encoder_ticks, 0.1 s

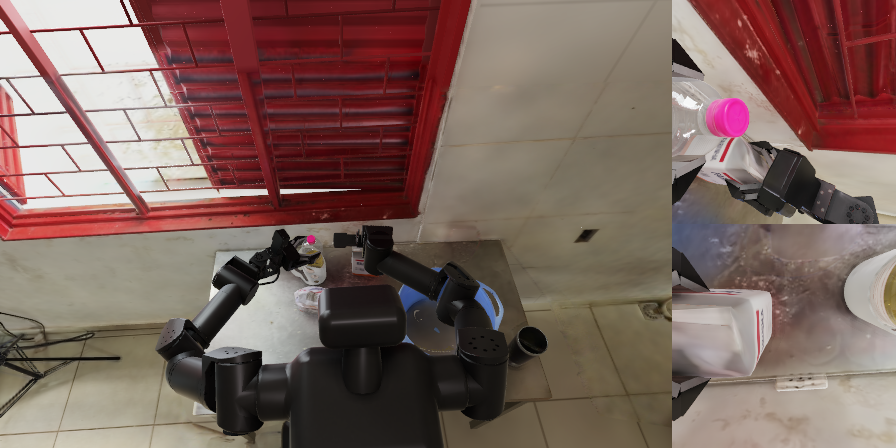R joints -51 -15 70 -73 28 56 63, 549 -88 125, 26 1 -97, 96 -8 26, 64. L joints -29 43 -49 -85 40 5 -27, 537 108 205, 50 -79 -34, -85 -53 0, 64. Camera -173 47 1392, 56 -2 -83, -5 -100 -1
1468,1877,2847,1217,2363,2690,2765,64,1720,2538,1488,1083,2502,2107,1745,64

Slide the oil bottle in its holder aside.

1463,1894,2846,1233,2366,2693,2756,24,1720,2537,1486,1081,2501,2107,1744,24
